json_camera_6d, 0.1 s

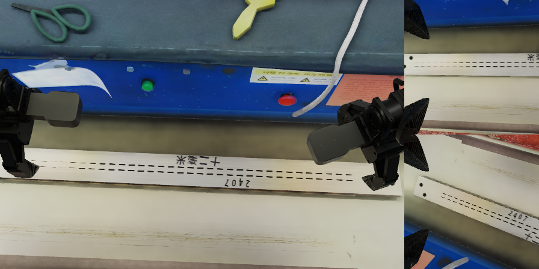R 289 40 760, 6 30 95, -30 -90 30, 94. L -311 21 774, 0 33 94, -4 94 -33, 95. Camera 950, 0 -37 -93
{"right": {"position": [0.289, 0.040, 0.760], "rotation": [-0.951, 0.306, -0.039, -0.303, -0.904, 0.303], "gripper": 0.094}, "left": {"position": [-0.311, 0.021, 0.774], "rotation": [0.999, 0.041, -0.017, -0.045, 0.942, -0.332], "gripper": 0.095}}

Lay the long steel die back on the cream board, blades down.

{"right": {"position": [0.291, 0.053, 0.787], "rotation": [-0.967, 0.252, -0.033, -0.249, -0.912, 0.325], "gripper": 0.094}, "left": {"position": [-0.313, 0.031, 0.800], "rotation": [0.999, 0.040, -0.014, -0.042, 0.937, -0.346], "gripper": 0.095}}
